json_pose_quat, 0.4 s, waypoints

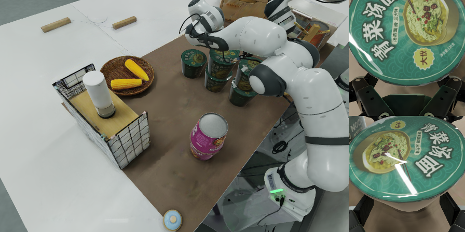R 588 4 56, 41 72 -57, 84 -54 -7, 88. L 646 81 53, -35 -36 -86, -78 62 5, 88. Camera 250 923 755, 34 -44 -83, -72 -69 7
{"right": {"position": [0.588, 0.004, 0.056], "rotation": [0.252, -0.784, -0.410, -0.392], "gripper": 0.088}, "left": {"position": [0.646, 0.081, 0.053], "rotation": [0.244, 0.426, -0.867, 0.090], "gripper": 0.088}}

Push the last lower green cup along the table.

{"right": {"position": [0.587, 0.002, 0.053], "rotation": [0.240, -0.789, -0.411, -0.388]}, "left": {"position": [0.646, 0.081, 0.054], "rotation": [0.245, 0.425, -0.867, 0.087]}}
